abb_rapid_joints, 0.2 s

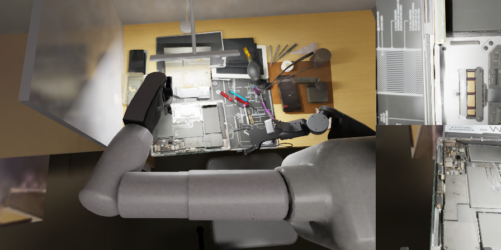R joints 2 25 -53 -116 -1 28 39, 185 161 90, -3 87 -49, 100 3 0, 70. L joints -55 85 83 -102 -1 16 -52, 357 410 43, 18 -3 -98, -98 -1 -18, 10. Camera 12 361 899, 29 -2 -96, -8 -100 0
T_ROB_R: MoveAbsJ [2.4,25.0,-53.3,-115.6,-1.4,28.4,39.4], vmax, fine, tool0;
T_ROB_R: g_MoveTo 70.2;
T_ROB_L: MoveAbsJ [-55.2,84.5,83.1,-102.0,-1.5,16.3,-51.9], vmax, fine, tool0;
T_ROB_L: g_MoveTo 10.2;

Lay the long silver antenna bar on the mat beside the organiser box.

T_ROB_R: g_MoveTo 70.4;
T_ROB_L: MoveAbsJ [-55.9,82.7,82.5,-99.9,-1.2,16.0,-52.6], vmax, fine, tool0;
T_ROB_L: g_MoveTo 0.0;
